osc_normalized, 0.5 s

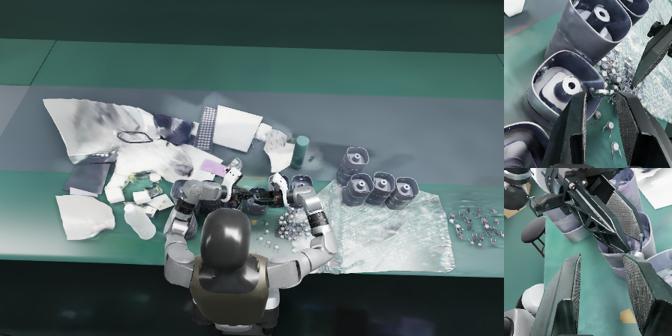R 284 -69 168, 5 95 -31, 87 -20 -45, 30. L 313 -40 152, 25 -81 -54, -71 -53 47, 20. Camera -197 -50 1141, 53 0 -85, 3 -100 2

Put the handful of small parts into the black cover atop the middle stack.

[0.062, 0.077, -0.100, -0.258, -0.266, -0.039, 0.26, 0.093, 0.172, -0.088, 0.414, -0.174, 0.408, 0.83]
